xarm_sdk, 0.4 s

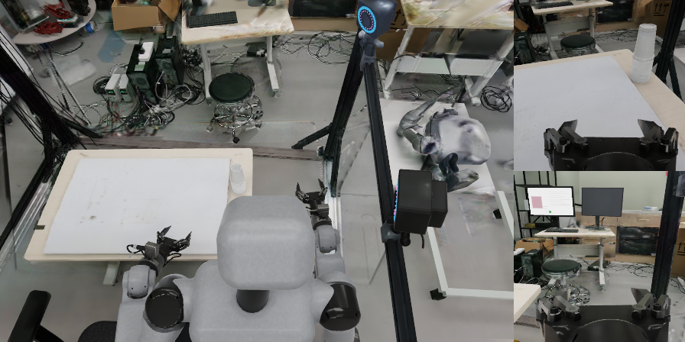R 543 -216 173, 97 12 -23, 13 -99 3, 88. L 327 309 153, 81 -21 -55, -26 -96 -2, 88. Camera -145 -34 1317, 54 3 -84, 1 -100 -3
right.set_servo_cartesian([543.1, -215.9, 172.8, 173.1, -76.8, 14.3])
right.set_gripper_position(850)
left.set_servo_cartesian([327.2, 309.4, 152.5, -177.7, -56.6, -17.1])
left.set_gripper_position(850)

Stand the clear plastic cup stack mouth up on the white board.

left.set_servo_cartesian([412.4, 224.0, 119.3, -179.5, -62.8, -17.8])
